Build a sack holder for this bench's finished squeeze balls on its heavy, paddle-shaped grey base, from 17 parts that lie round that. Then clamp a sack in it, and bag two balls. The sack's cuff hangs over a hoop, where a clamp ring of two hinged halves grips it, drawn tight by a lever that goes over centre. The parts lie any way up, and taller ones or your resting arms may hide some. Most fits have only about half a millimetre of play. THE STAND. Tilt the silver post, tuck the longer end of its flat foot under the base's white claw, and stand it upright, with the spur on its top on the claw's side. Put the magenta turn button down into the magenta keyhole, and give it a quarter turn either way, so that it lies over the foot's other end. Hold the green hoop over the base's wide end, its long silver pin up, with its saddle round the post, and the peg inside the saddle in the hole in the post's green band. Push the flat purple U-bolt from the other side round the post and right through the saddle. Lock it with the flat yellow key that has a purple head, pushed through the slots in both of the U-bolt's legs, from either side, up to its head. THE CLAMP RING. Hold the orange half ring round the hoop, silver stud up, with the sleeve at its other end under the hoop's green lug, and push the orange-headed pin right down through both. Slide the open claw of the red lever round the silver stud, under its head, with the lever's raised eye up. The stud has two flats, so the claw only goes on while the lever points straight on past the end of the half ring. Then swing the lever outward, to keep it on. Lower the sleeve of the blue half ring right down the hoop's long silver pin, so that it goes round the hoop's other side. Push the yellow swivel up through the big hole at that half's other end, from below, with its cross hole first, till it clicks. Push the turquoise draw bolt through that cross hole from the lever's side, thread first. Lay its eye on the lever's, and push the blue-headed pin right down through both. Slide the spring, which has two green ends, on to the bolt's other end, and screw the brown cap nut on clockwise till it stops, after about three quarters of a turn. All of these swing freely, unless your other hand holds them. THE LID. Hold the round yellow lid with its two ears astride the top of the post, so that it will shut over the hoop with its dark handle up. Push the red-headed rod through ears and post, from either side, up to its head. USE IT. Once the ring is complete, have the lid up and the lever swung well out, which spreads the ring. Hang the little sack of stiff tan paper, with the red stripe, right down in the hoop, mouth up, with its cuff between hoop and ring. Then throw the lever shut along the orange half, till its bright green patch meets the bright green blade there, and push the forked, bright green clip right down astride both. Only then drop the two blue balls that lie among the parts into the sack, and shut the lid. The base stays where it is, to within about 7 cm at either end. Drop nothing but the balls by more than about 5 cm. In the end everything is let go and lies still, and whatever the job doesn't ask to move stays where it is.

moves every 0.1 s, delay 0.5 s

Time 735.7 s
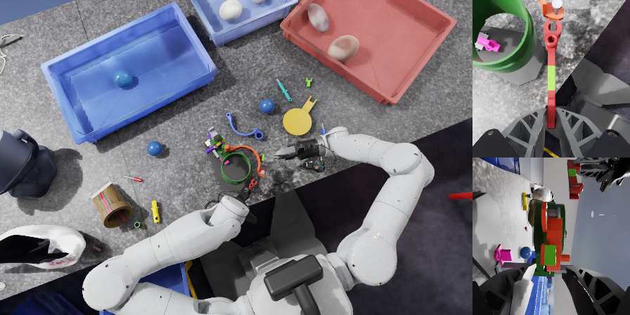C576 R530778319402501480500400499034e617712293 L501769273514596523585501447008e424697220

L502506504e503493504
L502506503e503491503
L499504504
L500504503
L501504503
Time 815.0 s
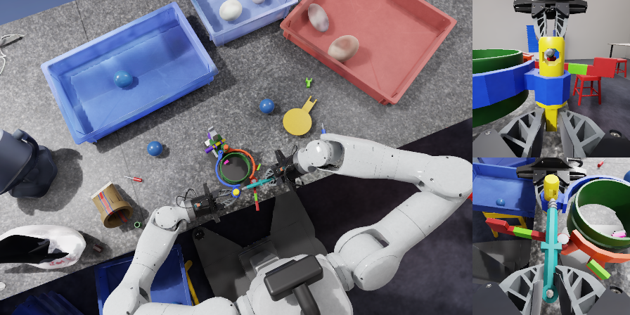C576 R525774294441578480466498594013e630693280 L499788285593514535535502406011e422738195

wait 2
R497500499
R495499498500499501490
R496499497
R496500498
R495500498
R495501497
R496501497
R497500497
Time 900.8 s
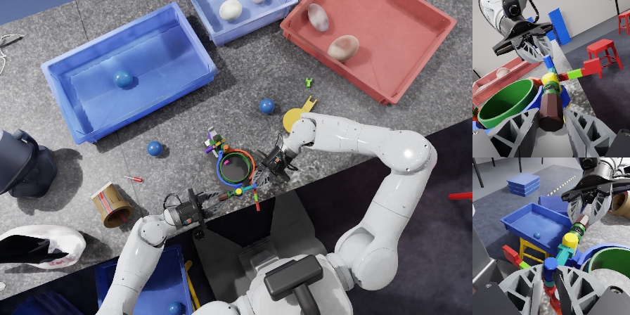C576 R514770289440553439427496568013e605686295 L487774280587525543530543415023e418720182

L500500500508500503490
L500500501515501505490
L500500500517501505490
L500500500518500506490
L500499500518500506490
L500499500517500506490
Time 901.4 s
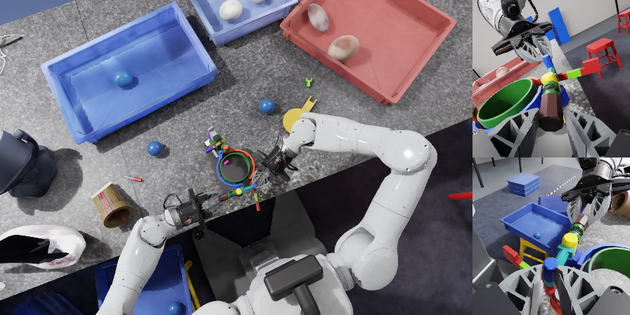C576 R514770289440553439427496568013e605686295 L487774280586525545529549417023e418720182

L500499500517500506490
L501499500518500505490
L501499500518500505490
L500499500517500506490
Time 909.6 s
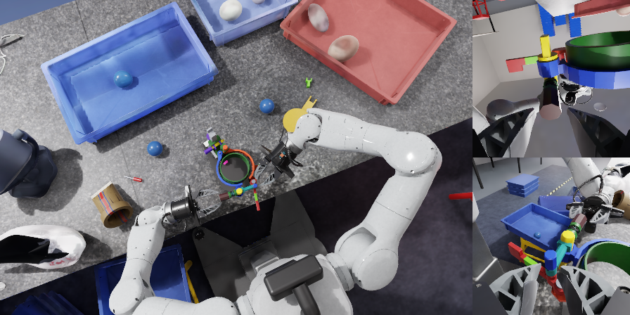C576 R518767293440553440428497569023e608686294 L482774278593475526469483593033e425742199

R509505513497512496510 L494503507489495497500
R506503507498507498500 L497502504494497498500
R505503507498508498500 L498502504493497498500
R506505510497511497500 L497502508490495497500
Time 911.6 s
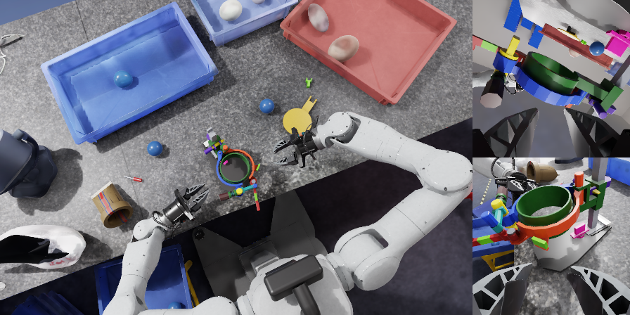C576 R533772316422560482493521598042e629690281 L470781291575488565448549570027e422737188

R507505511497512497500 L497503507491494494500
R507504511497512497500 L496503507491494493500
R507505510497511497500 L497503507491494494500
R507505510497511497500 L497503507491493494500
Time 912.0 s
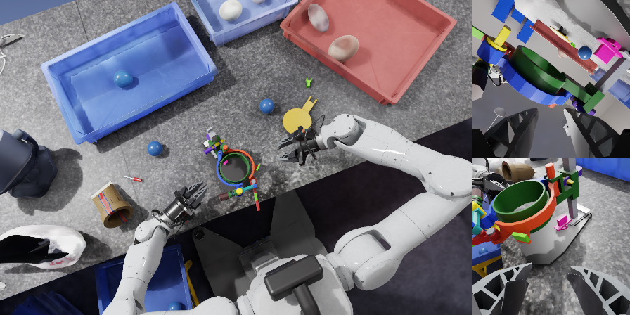C576 R536775321423563493512525596042e632691278 L468782294569493572447562557027e422736186

R508505511497512496500 L496502507492493493500
R507505510497512497500 L496502507493494493500
R506504510497512497500 L496502507493494493500
R507505511497512496500 L495502507493493492500
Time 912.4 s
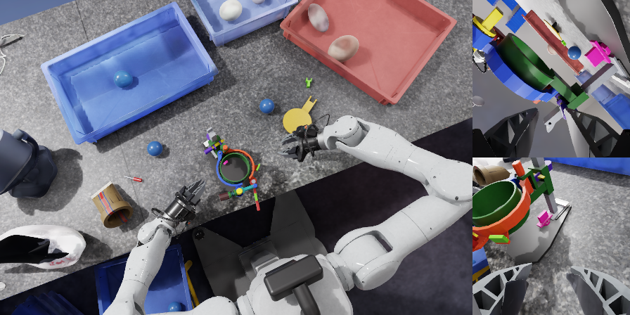C576 R539777325426567504530528591042e635693275 L466784297561497579448574543027e421735185

R507505511498511497500 L495502506493493492500
R507505510497511497500e502504499 L496503505493493492500
R507505510497512497500 L495503506494492492500
R506505510497511497500 L495503506494493492500
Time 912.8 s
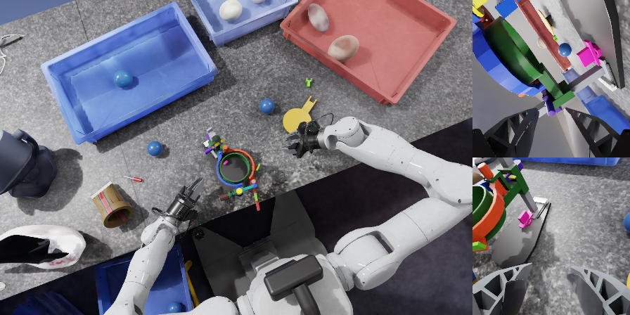C576 R541778330430570513545530584042e636694274 L465785299554501584452582530027e421734184

R507507509496511496500 L495503505495493492500
R508507511497512496500 L494502505495492492500
R508507511497512496500 L494503505495492492500
R507507510497511496500 L494502505496492492500
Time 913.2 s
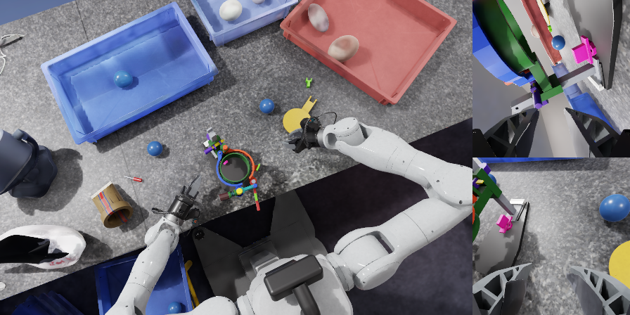C576 R544780335437574522561530573042e636695274 L462786302545504589459590516027e421734183

R508506512497511496500 L494504504496492491500
R508506512497512496500 L495503504496492491500
R508507512498512496500 L494503505496492492500
R508507511497512496500 L494503505496492491500
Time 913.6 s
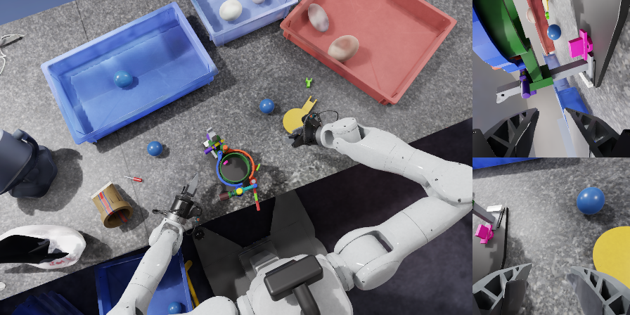C576 R547782340446579530576531557042e635694276 L459788304534507594471596503027e422735182

R508507511497511496500 L494503504496492491500
R507506513498511496500 L494503503497492492500
R508507512497512496500 L494503504497491491500
R508507512497512496500 L494504504497491491500e500502505
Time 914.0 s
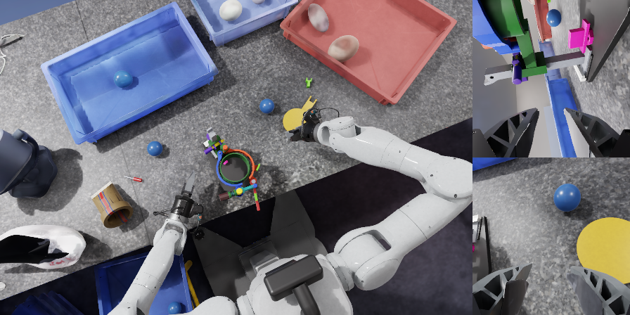C576 R550784344456582535586529542042e631691279 L456790306524510597483598494027e422736182

R508506512497511496500 L495503503497492491500e500501505
R508506512497511496500 L494503503497492492500
R508506513498512496500 L494503504498492492500
R508507513498512496500 L494503503498491491500
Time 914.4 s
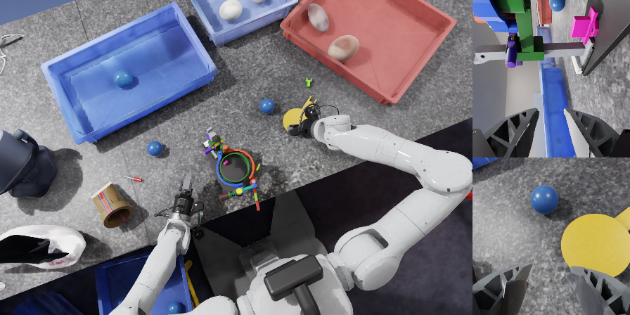C576 R553786349466586538593526524042e626688282 L453792307512513598497599487027e423737182

R508507512497512496500 L493504503498491491500
R508507512497512496500 L494503503498492491500
R507506513497511496500 L493503502498491491500
R507506513497511496500e492512509 L493503502498491492500
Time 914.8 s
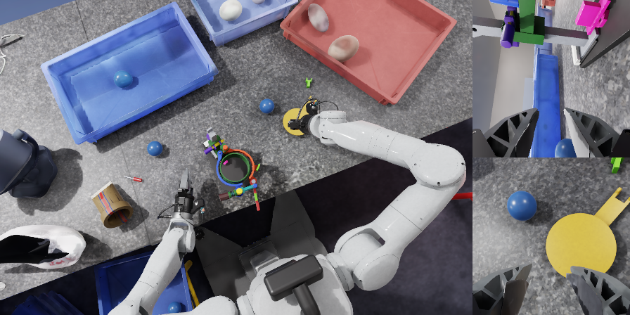C576 R556788354477589539597522506042e621687286 L450794308502516599511598484027e423738183

R508506514498512497500e495516509 L494503502498491492500
R507508512497513498500 L493503502499491491500
R508508512497512496500 L494503502499491491500
R507506513497512496500e489515510 L493504502499491492500
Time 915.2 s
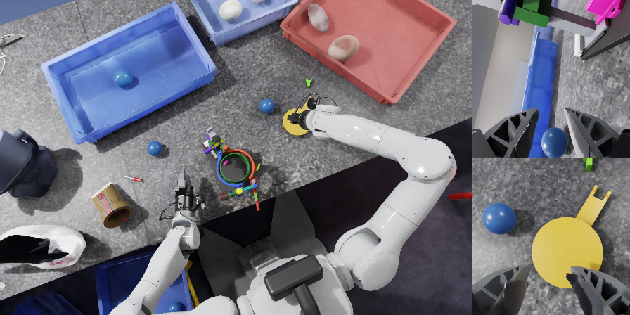C576 R559791358489592538598517488042e615687290 L446796309491520598527595483027e424741184

R507507512497512496500e492519509 L494502502500491491500
R506508512497512497500 L493503501500490491500
R507508512497512497500 L493503501499490492500
R505505508499507498500 L497502501500495495500
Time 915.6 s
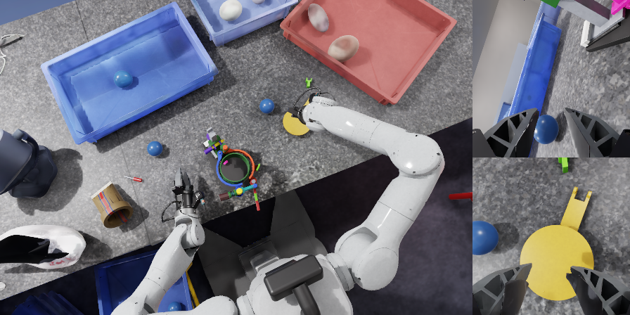C576 R562793364500594535595511470042e611691294 L443798309481524595540590485027e425743185

R503508505499505499500 L497500501501496496500
R505511507498506498500e496519505 L495503500500494495500
R506513509498507498500e494522505 L495503500500493494500
R505515507498506499500 L495503500500493494500
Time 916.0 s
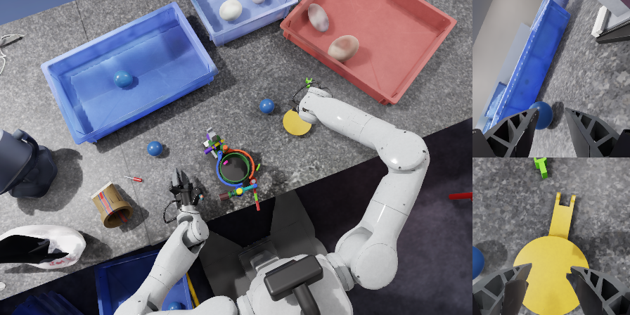C576 R565794369511595530589505454042e606696297 L440799309471528591553584491027e427746186

R504511505499504499500 L496502500500495496500
R502505502 L493503499501492494500
R501502500e504513499 L489505498501487490500
Re506515499 L489506497502485489500
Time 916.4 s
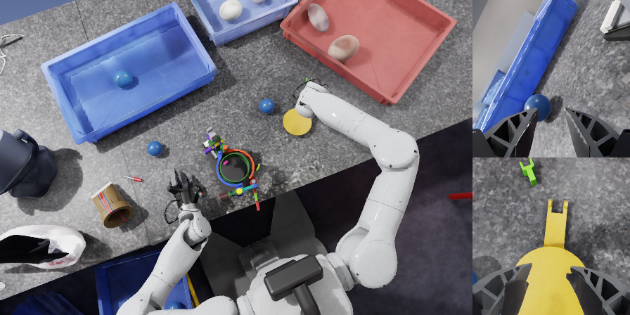C576 R567797372515595527584502447042e604701299 L439800309466530589559580496027e428749186

R500504498 L488505497503484489500
R502501500 L488506495504484490500
R501499501 L488505495505484491500
R501498501e506516498 L489507494505484491500
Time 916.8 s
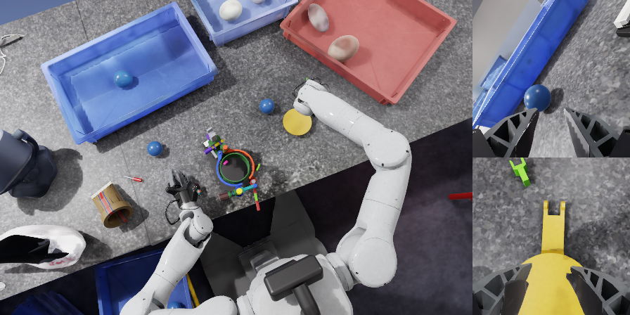C576 R568799373517595527583501444042e602705300 L436801309458533585567574504027e431753187

R502500500e507518498 L489506495506484491500e513513506
R499503498 L489506495507485491500e513512507
L489505495507485492500
R501498501 L489506494507484492500
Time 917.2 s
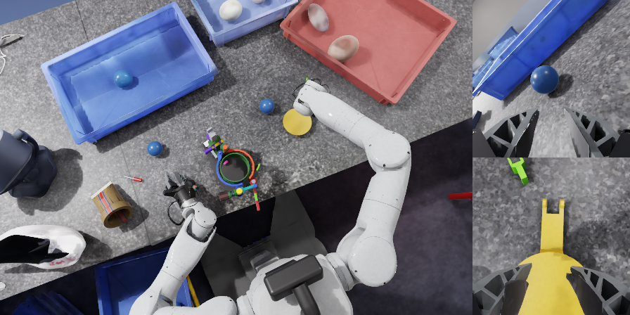C576 R567800373516595526583501444042e603708300 L431803307444535575574563525027e436759188

R501498501 L489506494507484493500
Re503513498 L488506494508484493500
Re503514498 L488507494508484493500
R498502499 L488507494508484494500
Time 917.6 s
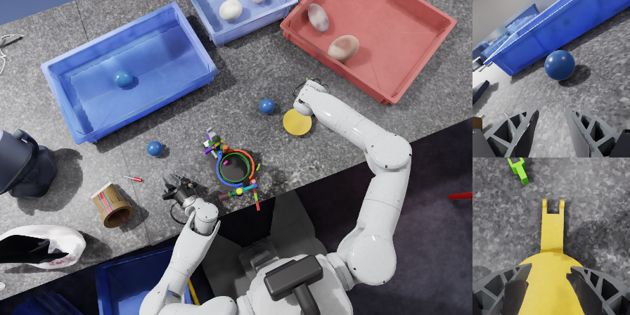C576 R568800372516595526583501444042e605711299 L427805305434535566573552545027e442764190

L489506495509484495500
L494504497505490497500e519510505
R501499501 L494503497504492498500e520510504
L492505495506489496500
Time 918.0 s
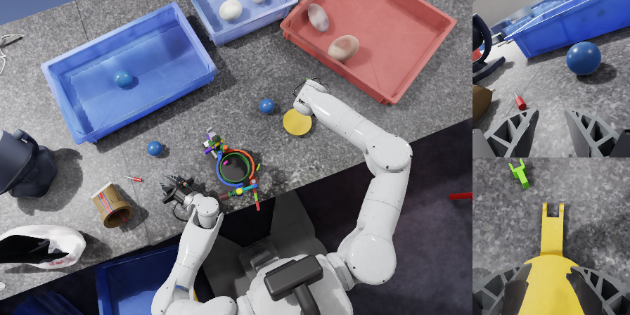C576 R568800373516595526583501444042e605713299 L421807302422536552563536569027e450770194

L492506495506489497500
Re501508499 L493504497505491497500
Re501508499 L493502498505491497500
L494502498506491498500e521507508
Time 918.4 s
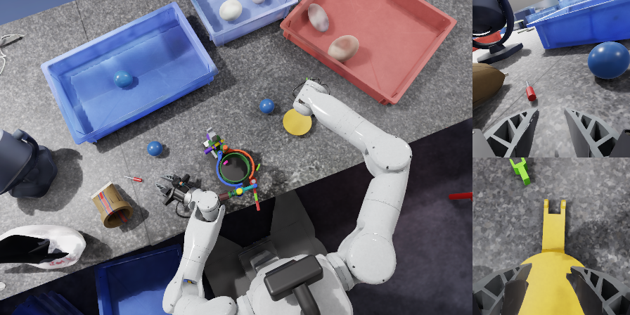C576 R567800373516595526583501444042e606714299 L418808300416535542552526581027e457774197

L495502498505493498500e522507506
R500498501 L496506496502495497500
R500498501 L494503498501497499500
L495502501501498499500
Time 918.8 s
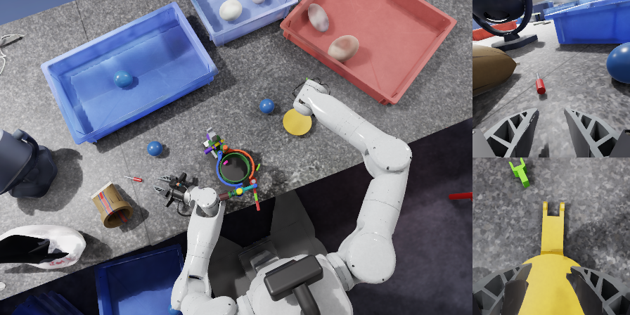C576 R568800373517595526583501444042e606716299 L415810298412536532540517590027e462776200

L495501501502498499500e513503504
L496501501502498499500e515504504
L497506498500497498500
L496504499500497499500
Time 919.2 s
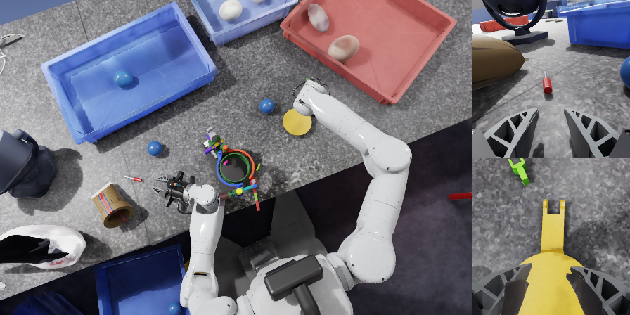C576 R568800373516595526583501444042e606716299 L413811297411536527534512593027e468778202

L496501501
L495500501502498500500
L495501501502498500500e511502504
L496502501501498499500e513502504
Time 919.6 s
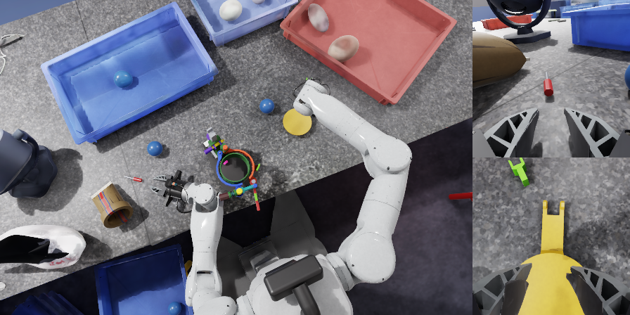C576 R568800373517595526583501444042e606716299 L412812298410536526531510594027e471779203

Re500506499 L497505498501497498500
Re500506499 L497503499
hold
hold
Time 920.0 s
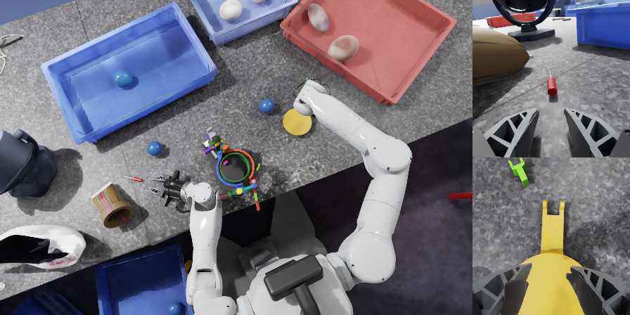C576 R568800373517595526583501444042e606717299 L410812298410535524529508595027e472779204

hold
hold
hold
hold
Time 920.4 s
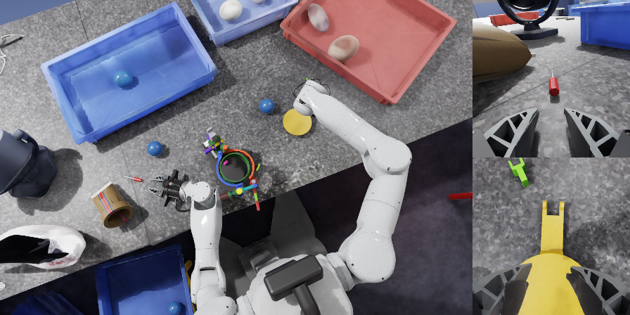C576 R568800372517595526583501444042e606718298 L409813297410537522526508596027e474779205

hold
R503505503 L494500502
R505510505 L489500504501499501500
R506513506499501500500 L486499505
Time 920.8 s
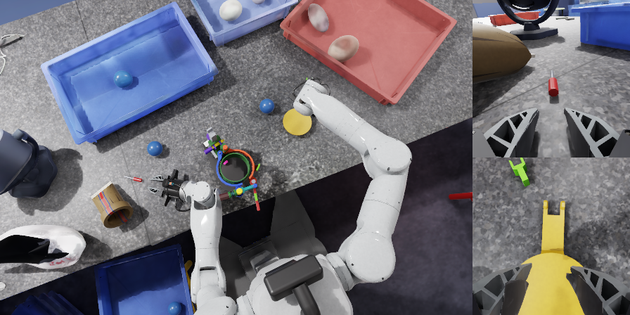C576 R568800373516595526583501444042e606718298 L409813298410537522526507596027e474779205

R505511505 L488500504500498501500
R504510505 L488501503
R504511505 L488504503
R504511504 L489504502e502499505
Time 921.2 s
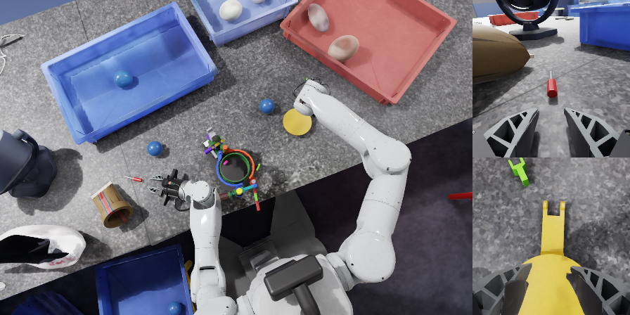C576 R568801374516595526583501444042e606719298 L407813299409536522526506596027e474778207

R504510504 L489504501e502499504
R503508503 L492504500
R503508502 L494502500
R502508502499500500500 L497501500
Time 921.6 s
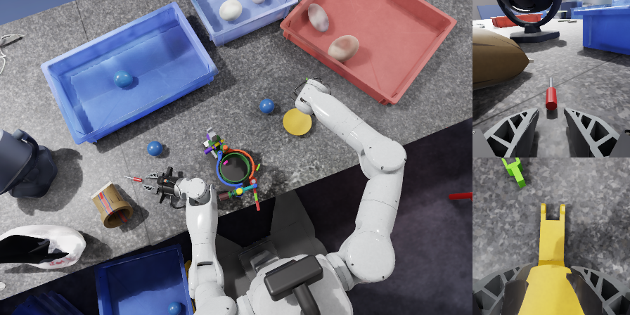C576 R570806376516595525582501443042e604720299 L402814301409535521524506597027e473777210

R502508502 L497502500
R501507502 L498501500
R501506502e498508499 L498501500
R501505502e498508499 L498501500
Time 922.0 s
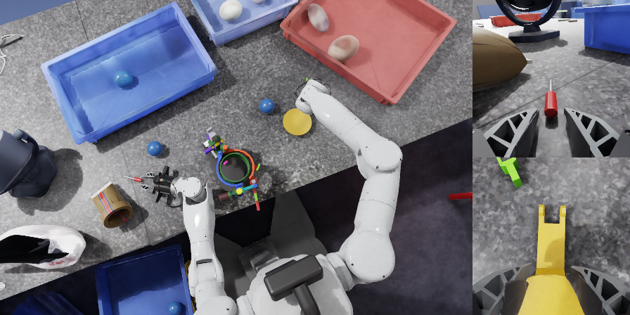C576 R571809377516595525582501443042e602722299 L399815301409535521524507597027e473777211

R500506500 L498501500
R501505501 L498501499
R501504501 L498501499
R501503501 L498501499
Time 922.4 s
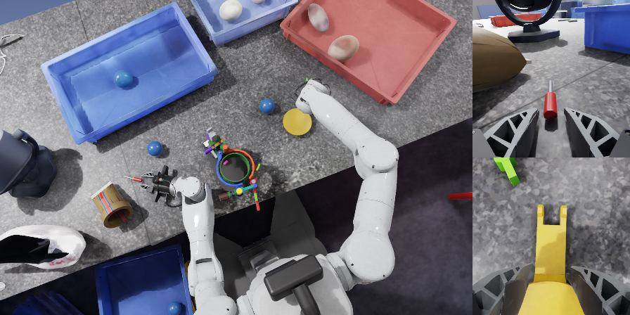C576 R572811378517595525583500444042e601723299 L399815301409535521524507597027e472777212

R500504501 L497501500
R500504502 L496502500
R501504501 L496502500
R502504501 L497502500
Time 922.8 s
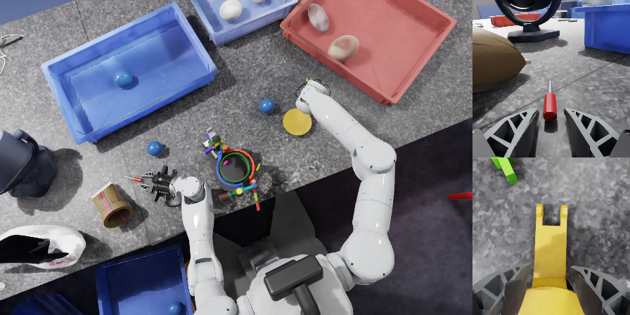C576 R572813378516596524582500443042e600725299 L398815301409535521524507597027e472777212

R501504501 L498500500
R501504501
R501505501
R501504501
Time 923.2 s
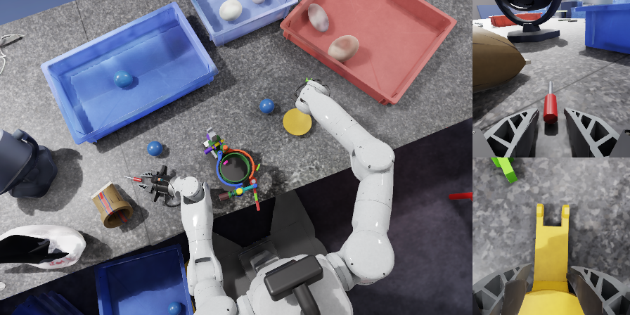C576 R572814379516596524582501443042e599726299 L397816302409535521524507597027e472776212

R501503500500500500460 L499501500500500500473
R500501500500500500460 L500500500500500500473
R500501500500500500468 L500500500500500500487
R501501500500500500468 L500500500500500500487
